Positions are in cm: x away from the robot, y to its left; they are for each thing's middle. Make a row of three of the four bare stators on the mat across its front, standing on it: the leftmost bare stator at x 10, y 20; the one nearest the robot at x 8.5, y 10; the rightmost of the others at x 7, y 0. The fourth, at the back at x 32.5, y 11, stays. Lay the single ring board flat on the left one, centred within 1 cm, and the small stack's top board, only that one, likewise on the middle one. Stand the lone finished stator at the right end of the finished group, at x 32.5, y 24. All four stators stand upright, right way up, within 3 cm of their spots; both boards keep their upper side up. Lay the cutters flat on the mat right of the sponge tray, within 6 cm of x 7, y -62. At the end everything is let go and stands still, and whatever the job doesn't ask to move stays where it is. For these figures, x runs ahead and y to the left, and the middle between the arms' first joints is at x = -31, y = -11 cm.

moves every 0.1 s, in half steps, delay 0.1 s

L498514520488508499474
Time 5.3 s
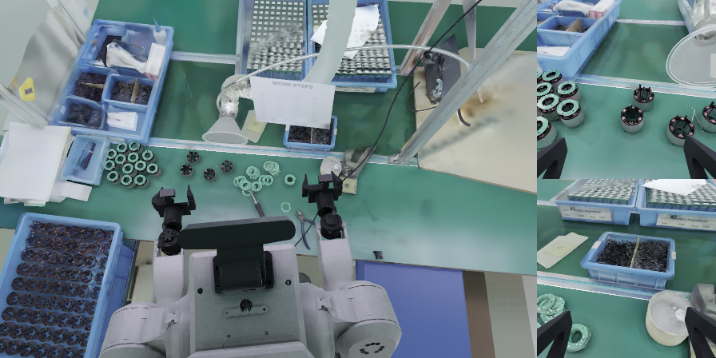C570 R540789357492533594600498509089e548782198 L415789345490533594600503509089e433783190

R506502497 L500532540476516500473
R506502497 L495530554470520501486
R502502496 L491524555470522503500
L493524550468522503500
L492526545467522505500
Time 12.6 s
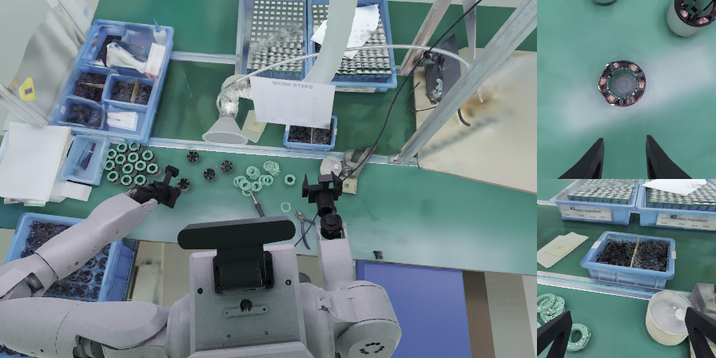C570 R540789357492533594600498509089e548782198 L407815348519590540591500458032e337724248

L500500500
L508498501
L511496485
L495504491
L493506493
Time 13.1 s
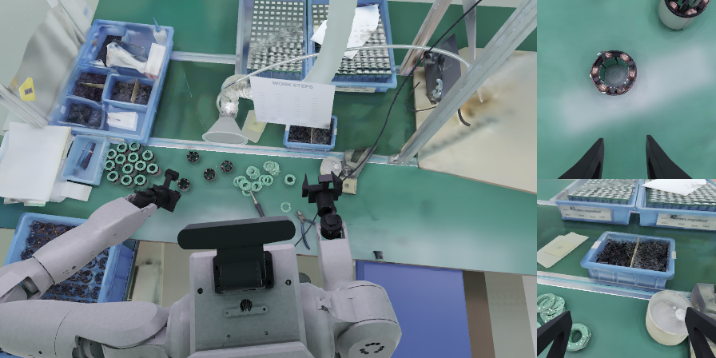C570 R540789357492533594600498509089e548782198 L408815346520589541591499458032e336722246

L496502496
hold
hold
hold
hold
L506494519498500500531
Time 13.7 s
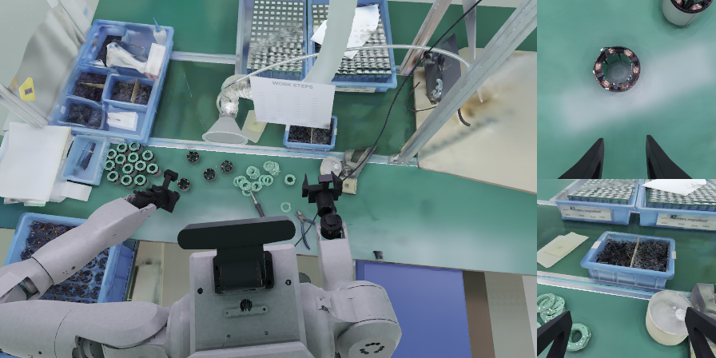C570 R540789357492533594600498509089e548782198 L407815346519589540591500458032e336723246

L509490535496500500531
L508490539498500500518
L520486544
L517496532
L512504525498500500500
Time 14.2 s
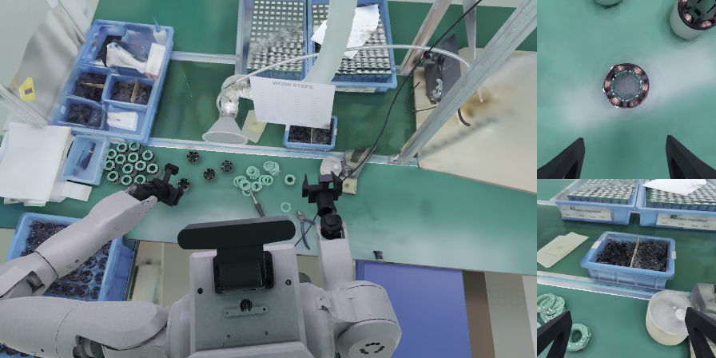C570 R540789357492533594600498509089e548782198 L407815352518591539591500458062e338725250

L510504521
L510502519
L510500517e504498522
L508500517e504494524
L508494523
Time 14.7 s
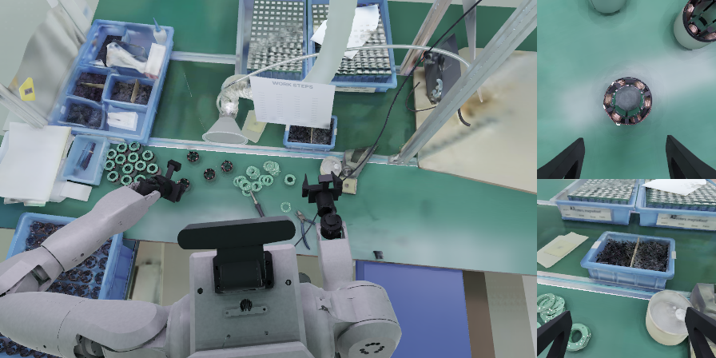C570 R540789357492533594600498509089e548782198 L408817354517592535591499458062e339726253

L506488525
L507494513
L505496509
L505498507
L505496507
L505496507
L504496504
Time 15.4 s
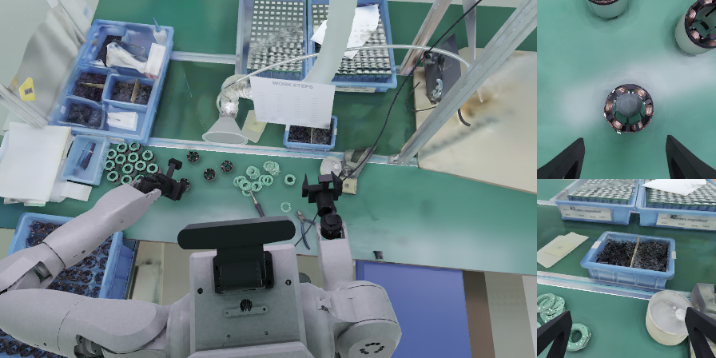C570 R540789357492533594600498509089e548782198 L409817356518591537591499458062e340727256

L504498502
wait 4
L505518509
L509534515
L513540515
L511530509
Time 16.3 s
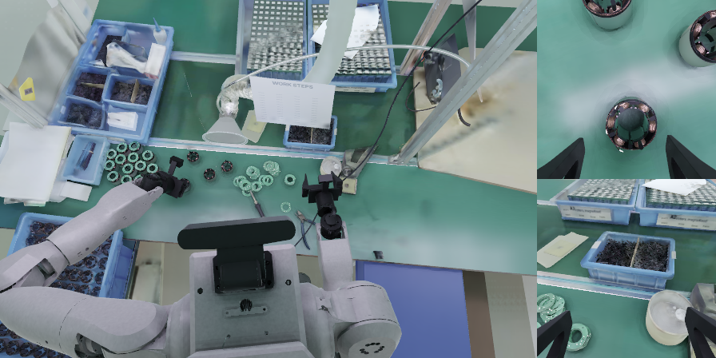C570 R540789357492533594600498509089e548782198 L410819360518591538591499459062e341728257

L506528501
L502526500
L500524498
L502522496e503498512
L502522496e501496512
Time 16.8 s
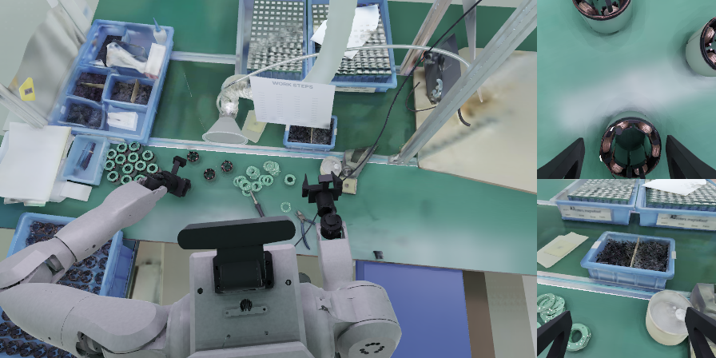C570 R540789357492533594600498509089e548782198 L411825361518591538591499458062e343732260

L500516500
L499506512
L499506506
L500506500
hold
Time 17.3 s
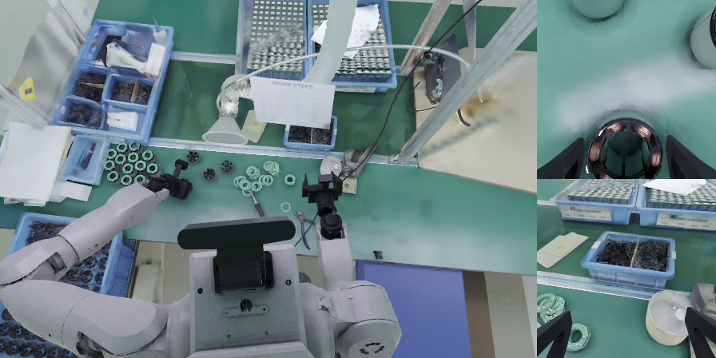C570 R540789357492533594600498509089e548782198 L411828361518591537591499458062e344732261

hold
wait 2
L500502500500500500471
L500500500500500500471
L500500500500500500483
L500500500500500502489
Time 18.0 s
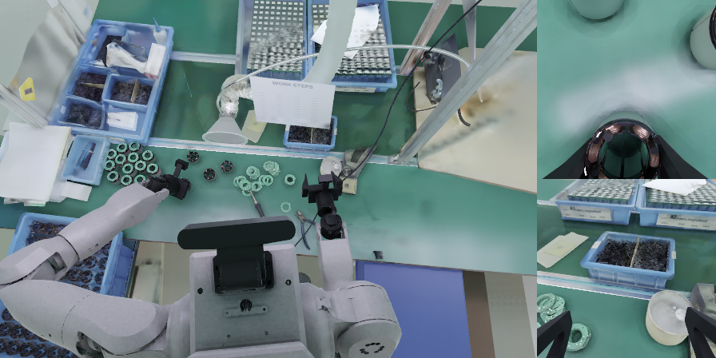C570 R540789357492533594600498509089e548782198 L412828361518591537591499458045e343731261

L500500500500500500489
L500500500500500500489
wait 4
L499474494
L497448490
L493446465
L474452453
L467466445
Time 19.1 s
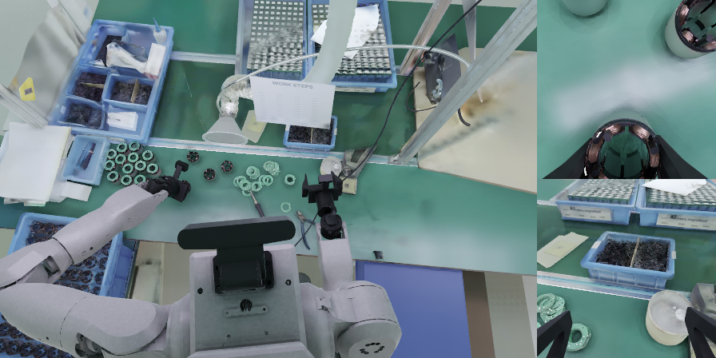C570 R540789357492533594600498509089e548782198 L412821355519591537590499457045e340727257

L470478437
L476486430
L476488430
L474500433
L475508443
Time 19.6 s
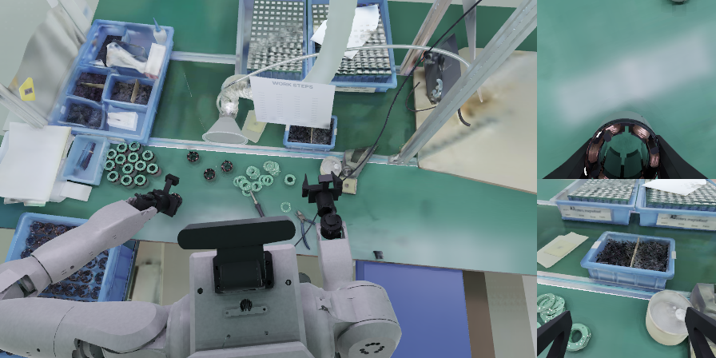C570 R540789357492533594600498509089e548782198 L406818338519591536591498458045e335719246

L480512452
L487506469
L493510485
L496516498
L498520498
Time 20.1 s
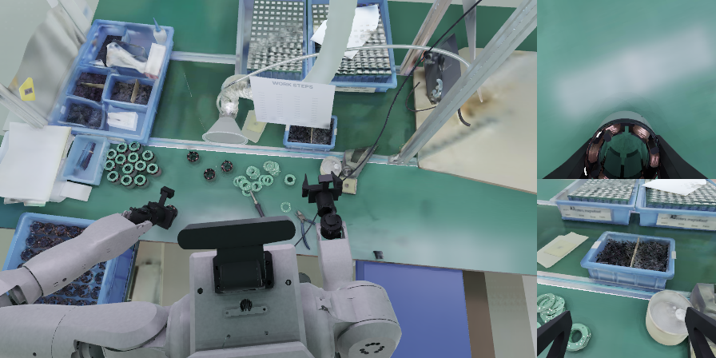C570 R540789357492533594600498509089e548782198 L403822331518591536591499458045e333716241

L496518500
L502512500
L504510500
L506512501
L504508504
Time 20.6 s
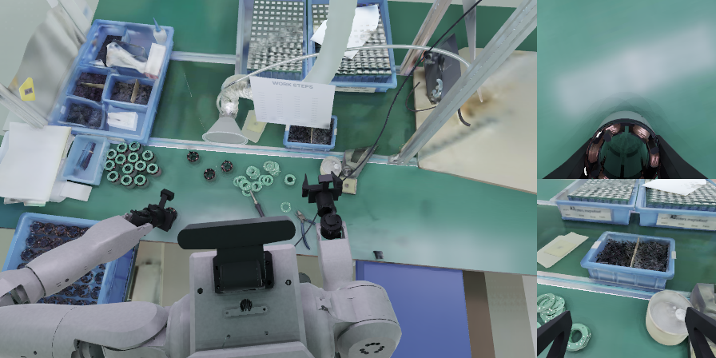C570 R540789357492533594600498509089e548782198 L402826330517592536591499458045e334717241

L502506504
L502504502
hold
hold
hold
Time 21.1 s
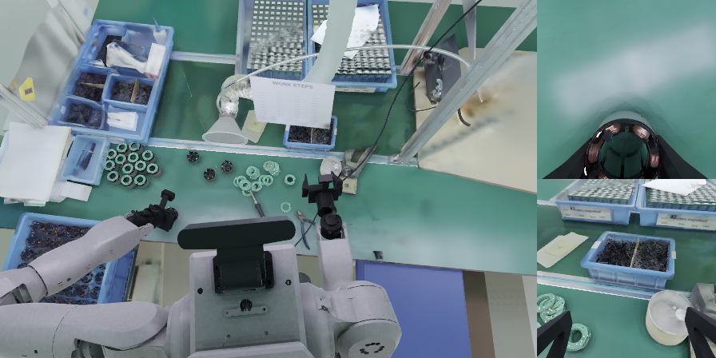C570 R540789357492533594600498509089e548782198 L402828330517592536591499459045e334718241

hold
hold
hold
L500498502500500500519
L500498502500500500519
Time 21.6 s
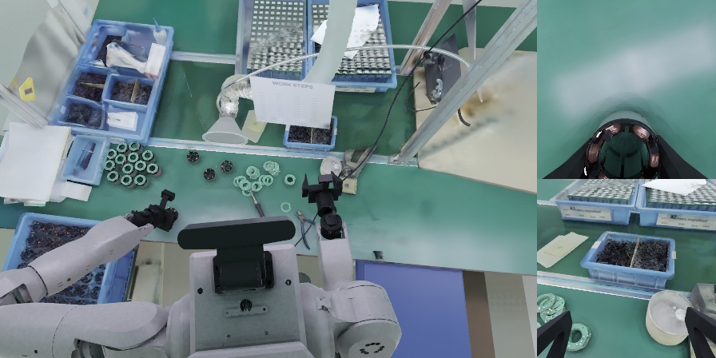C570 R540789357492533594600498509089e548782198 L402828330517591536591499459047e334718241

L500468502500500500514
L502440500
L522426526
L531430553
L546460563
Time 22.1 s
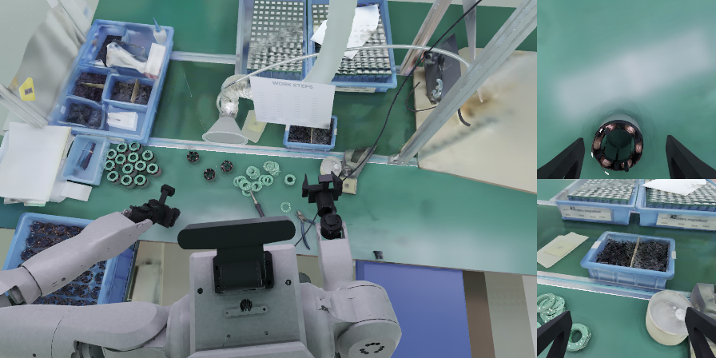C570 R540789357492533594600498509089e548782198 L405817334518591537591499459062e333716242

L561484560
L559500554
L533506531
L533504535
L538502546
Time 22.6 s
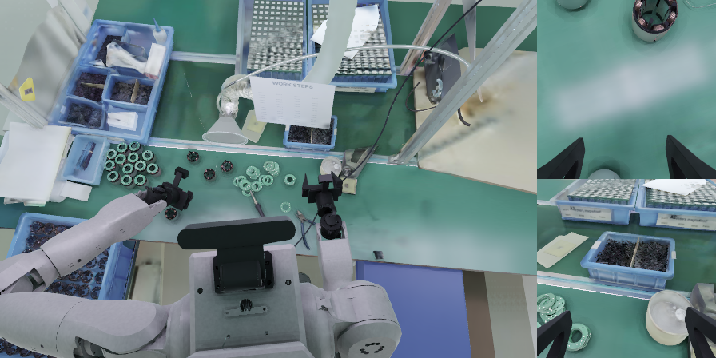C570 R540789357492533594600498509089e548782198 L418813347519591537591498458062e338724254

L541500558
L541496540
L539498536
L538502542
L536502547
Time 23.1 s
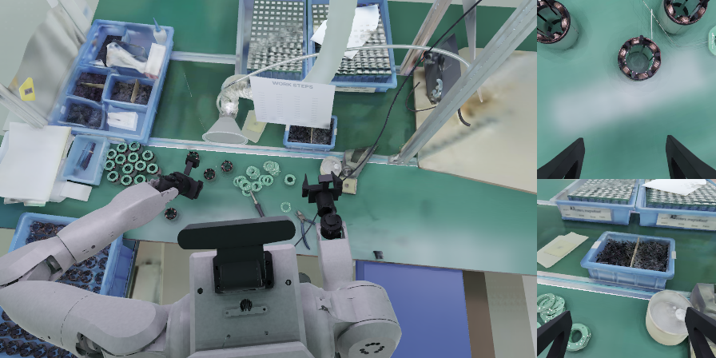C570 R540789357492533594600498509089e548782198 L426813358518591537591499458062e344730264

L538496542e523506550
L529504529e516496542
L520506526
L510510525
L513512515
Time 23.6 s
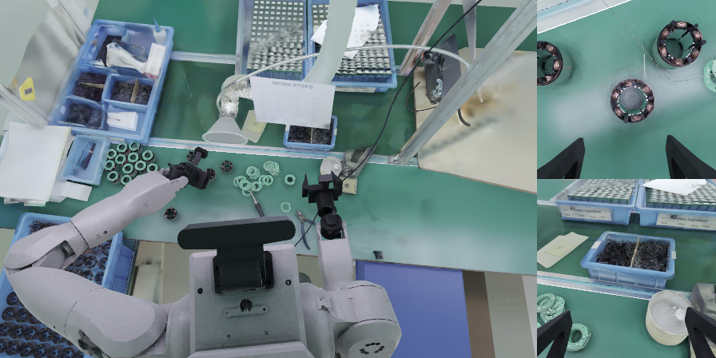C570 R540789357492533594600498509089e548782198 L433813366518591537591499458062e349732273

L513510511
L509510509e506488523
L505510509e504484524
L505504516
L506496523
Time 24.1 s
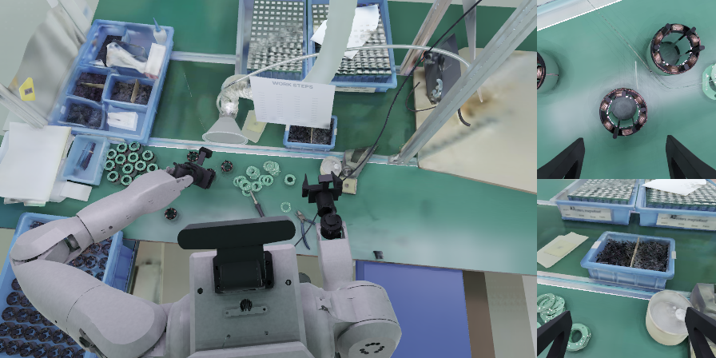C570 R540789357492533594600498509089e548782198 L435816368518591536591499458062e350732277

L503502508
Le499492506
L496504500
L496500502
L496502500
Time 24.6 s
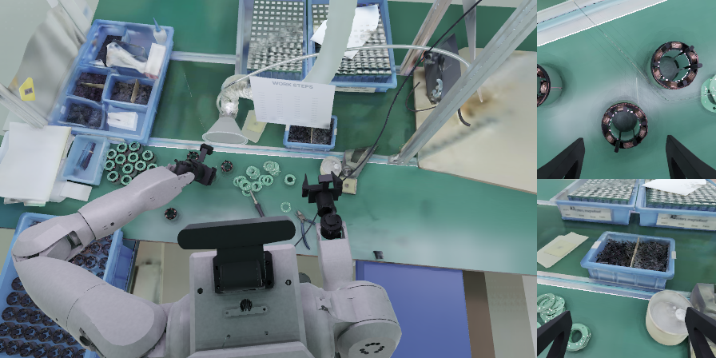C570 R540789357492533594600498509089e548782198 L436815370519591538591499458062e351732279

L496504500
L496504498
hold
hold
hold
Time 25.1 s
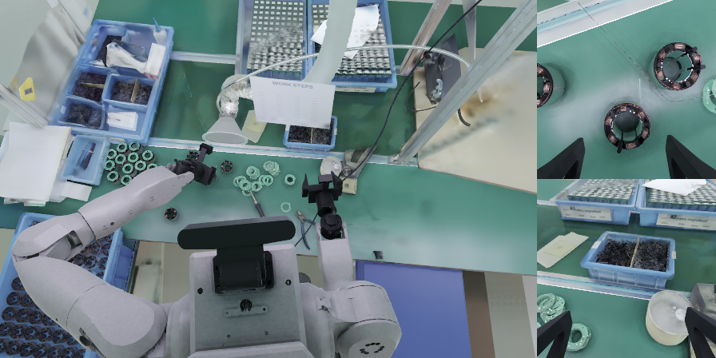C570 R540789357492533594600498509089e548782198 L436815370518591538591499458062e351732279

L500520500
L502536498
L504532498
L506530497
L506526503
L503524506
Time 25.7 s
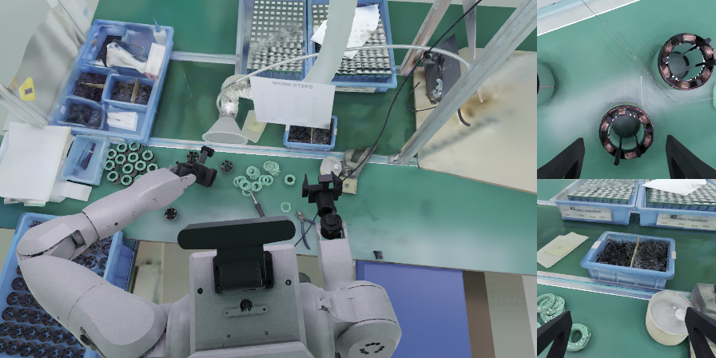C570 R540789357492533594600498509089e548782198 L436821371518591538591499459062e353734280

L504522500
L506520499
L504518500
L504518502
L504518502
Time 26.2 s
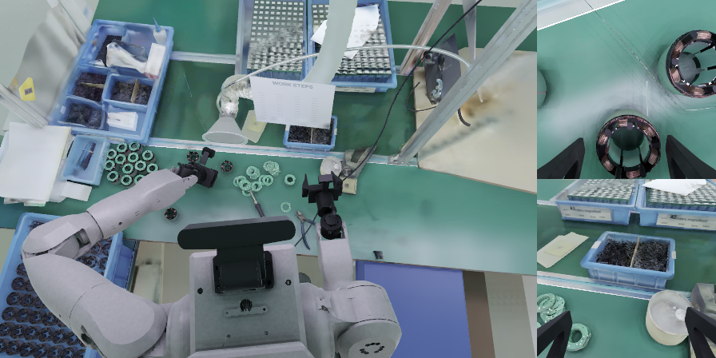C570 R540789357492533594600498509089e548782198 L436825371518591537591499459062e354735280

L504514500
L504508498
L504504498
hold
hold
hold
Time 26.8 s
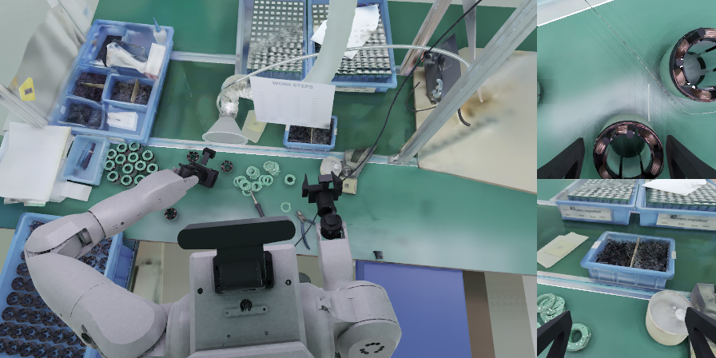C570 R540789357492533594600498509089e548782198 L436827372518591537591499459062e355736281

L502502498502500500471
L500500500502500500471
L500500498500500500483
L498500498500500500487
L498500498500500500487
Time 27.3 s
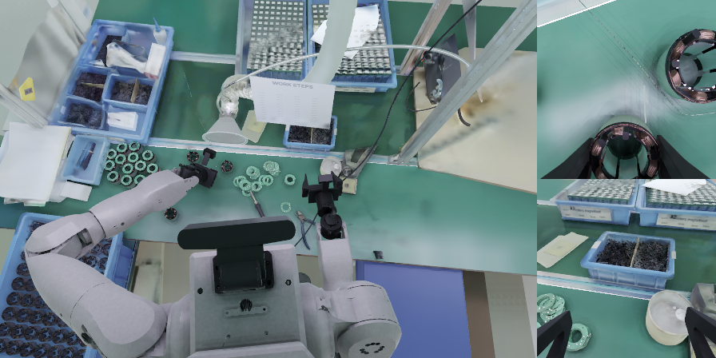C570 R540789357492533594600498509089e548782198 L437827372518591538591499458047e354736280

L498500500500500500487
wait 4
L499476494
L499450488
L495446463500504498490
L484454452
L478464452504504500490
L479476446502506500490
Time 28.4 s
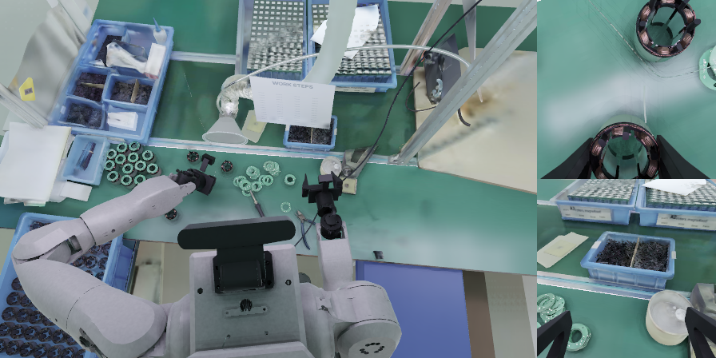C570 R540789357492533594600498509089e548782198 L436821362519591536590498456047e350732275

L482484436502508500490
L484486436502510498490
L482488434502510498490
L482486434502508500490
L484484436502508500490
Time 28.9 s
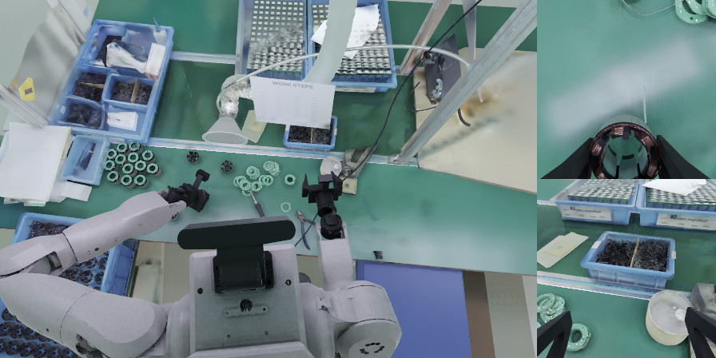C570 R540789357492533594600498509089e548782198 L431819343522591534585499448047e342726263

L485494442500508498490
L486506453502506498490
L486510461502504500490e490500459
L494504473e493504467
L500514480
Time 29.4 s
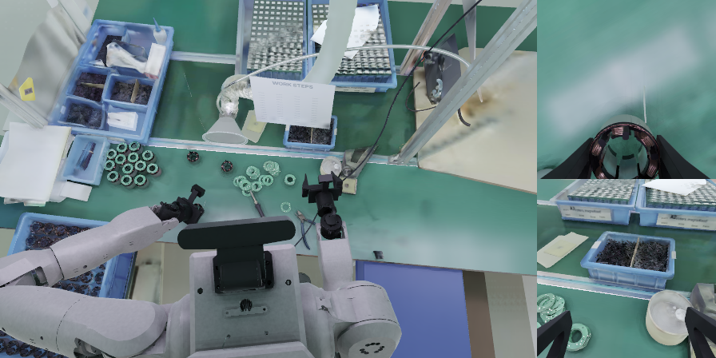C570 R540789357492533594600498509089e548782198 L428820332523591534583500444047e338723255

L501520490
L500518502
L499512508
L503508506
L508508505
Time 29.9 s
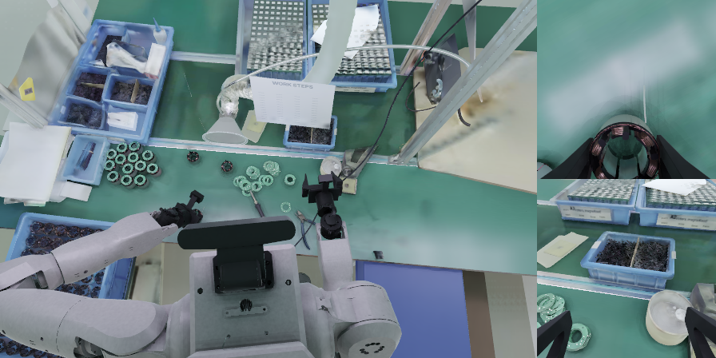C570 R540789357492533594600498509089e548782198 L427825329522592533583500444047e338725253

L507508507
L505506509
L505504509
L503502506e503512494
L505500507e503510492
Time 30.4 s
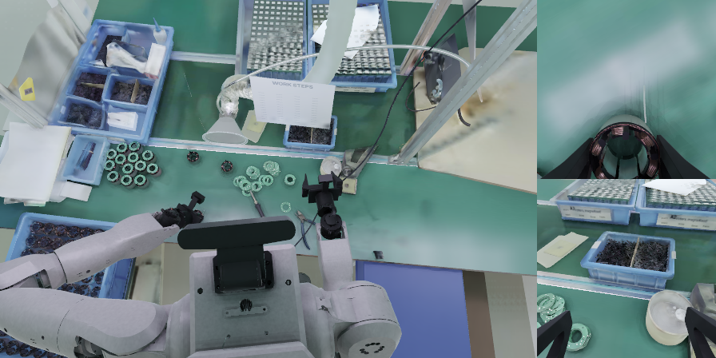C570 R540789357492533594600498509089e548782198 L427827330523591534583500444047e339726253

L504500502
L504500498
L504498502
L504496504
L504498502
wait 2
L502498500500502498517
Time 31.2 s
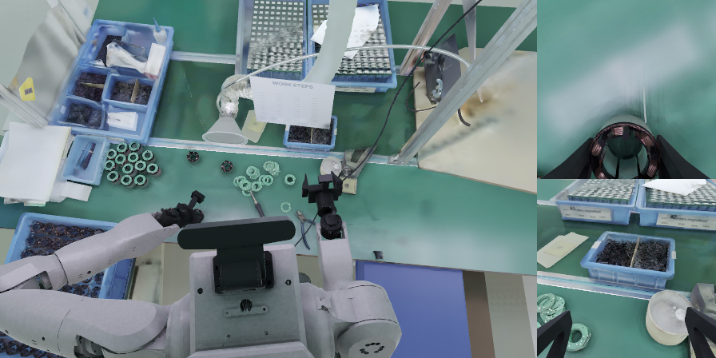C570 R540789357492533594600498509089e548782198 L427827330523591534583500444047e339727252

L502498500500502498517
L505472507500500500513
L503446516
L517446538
L522460562
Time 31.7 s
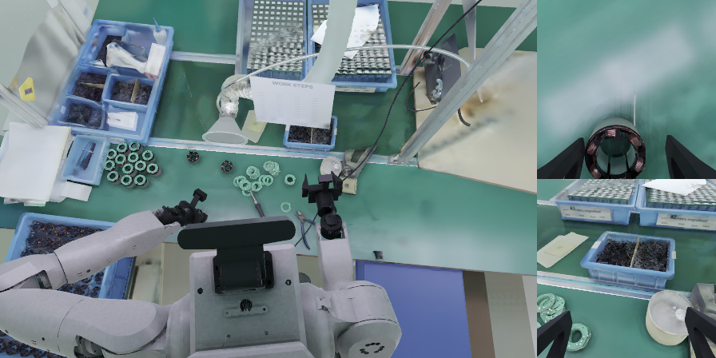C570 R540789357492533594600498509089e548782198 L431820332525591533582498443061e340727255

L520476564
L534484565
L534486567
L532490571
L534490571
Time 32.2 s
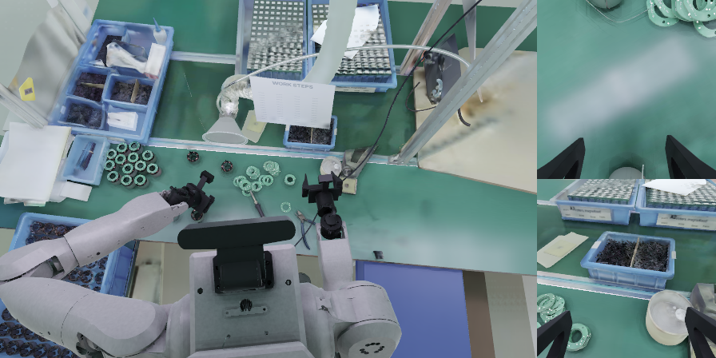C570 R540789357492533594600498509089e548782198 L438816348525591534582499443061e345731266

L534490571
L534490569e532502563
L534488571e532496565
L529484573
L526484565
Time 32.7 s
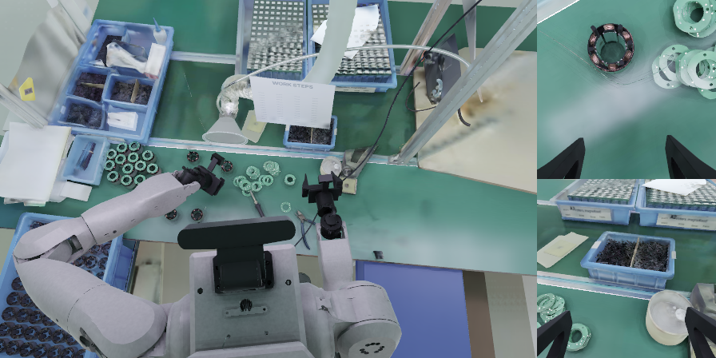C570 R540789357492533594600498509089e548782198 L447813365525591534582499443061e352733279

L520492546
L513504533e517484538
L510510527e513480535
L507502531
L507492535
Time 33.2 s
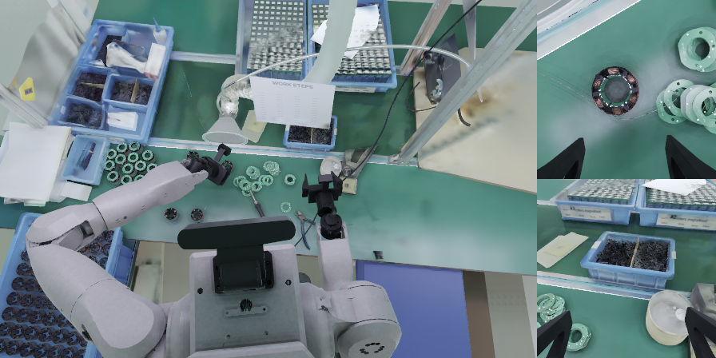C570 R540789357492533594600498509089e548782198 L451815372524591533582499443061e358732288

L504502520
L503506514
L503506514e507490515
L503504516e507488517
L503498516
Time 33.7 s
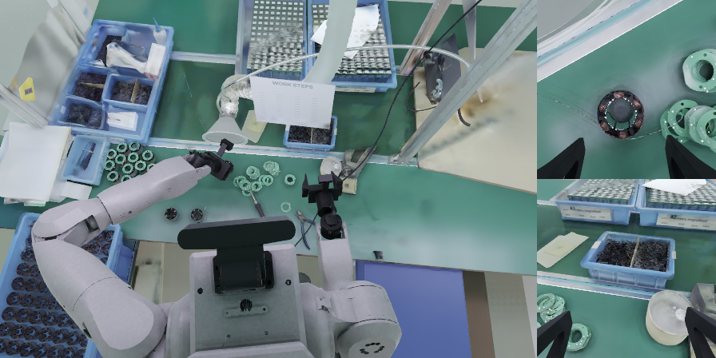C570 R540789357492533594600498509089e548782198 L453816376524591534582500443061e360732291

L499498512
L498502504
L496502502
L494502501
L494502501
L496502502
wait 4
L501518506
L503534512
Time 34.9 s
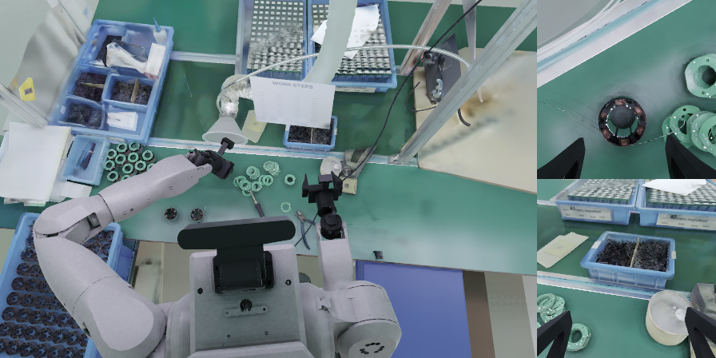C570 R540789357492533594600498509089e548782198 L453816378525591534582499443061e361732293

L503528512
L508530501
L506530499
L506528501
L504524500
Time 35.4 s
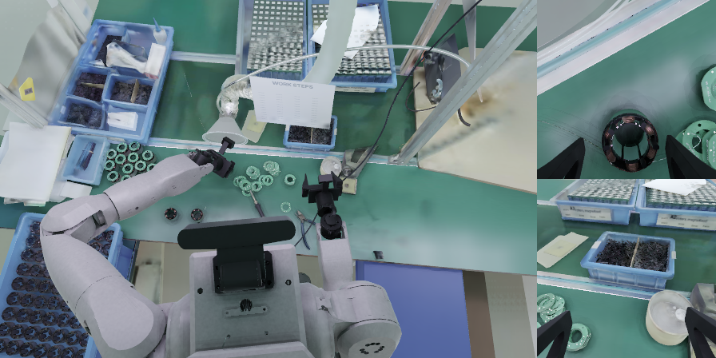C570 R540789357492533594600498509089e548782198 L453822381524591535583499444061e364734294

L504518500
L506518499
L504518498e507518495
L504518498e509520493
L505520494
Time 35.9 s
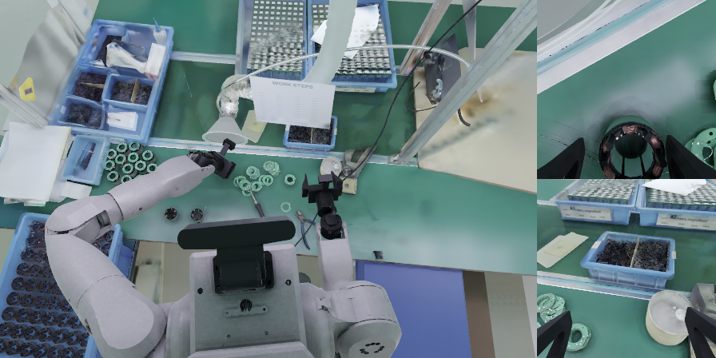C570 R540789357492533594600498509089e548782198 L454827381524590535583499444061e366736294

L504510496
L504502498
hold
hold
L502500500500502500471
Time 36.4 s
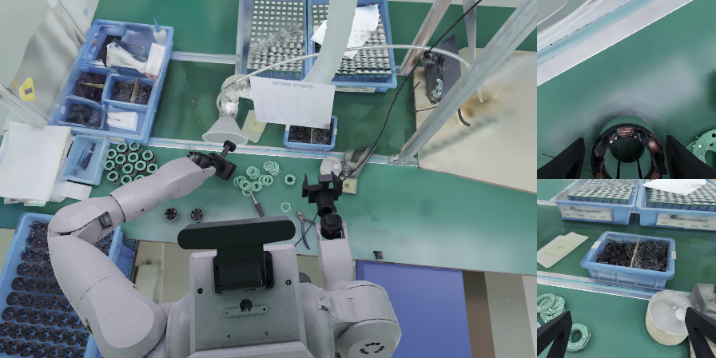C570 R540789357492533594600498509089e548782198 L454828380524591534583499444061e366738294

L502500500500502500471
L500500500502500500484
L498500500500500500487
L498500500500500500487
L498500502500500500487
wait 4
L499476494
L499450490
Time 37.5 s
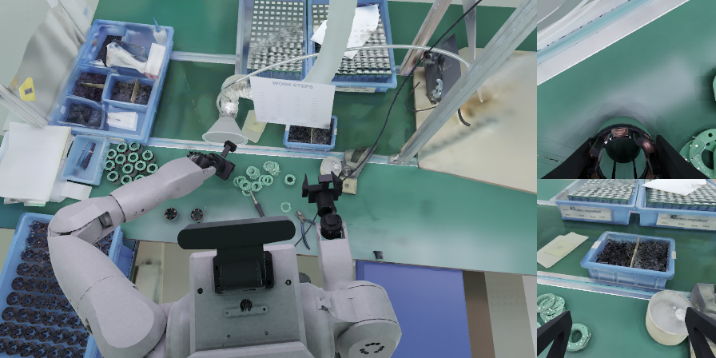C570 R540789357492533594600498509089e548782198 L454828380525591534582499443046e365737293

L503448462500502498490
L499452448502504498490
L497468442
L496484433500504500490
L499490428500506498490
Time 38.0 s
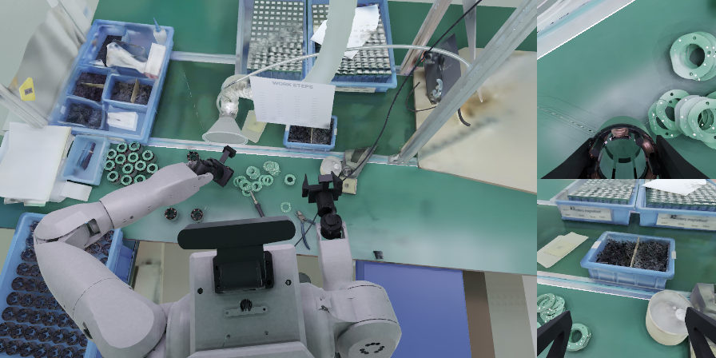C570 R540789357492533594600498509089e548782198 L454819368525591534580500440046e359734287

L501494426500508498490
L498492430500508498490
L499492428500508498490
L500488432500508498490
L500488432500508500490
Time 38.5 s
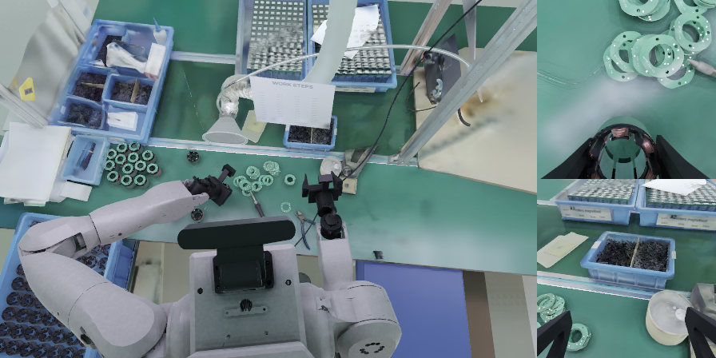C570 R540789357492533594600498509089e548782198 L454819349528591530575499434046e352733279

L500488432502506500490e476502454
L500490432500506498490e478504452
L500506430498506498490
L498520434498506500490
L501516450
